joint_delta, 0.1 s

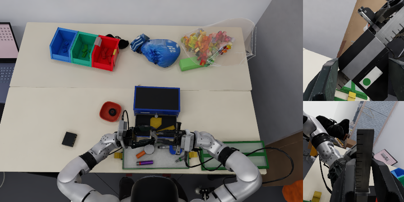R joints -91 -77 106 -13 74 -53 29, 240 -8 262, 2 99 13, 92 -7 40, 16. L joints -48 62 -61 -7 -93 -15 -49, 264 15 195, 16 -95 27, -93 -6 36, 50. Camera 63 20 1018, 37 0 -93, 3 -100 2

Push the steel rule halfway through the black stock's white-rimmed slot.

R512519502524490491498484 L500512519471494513510457
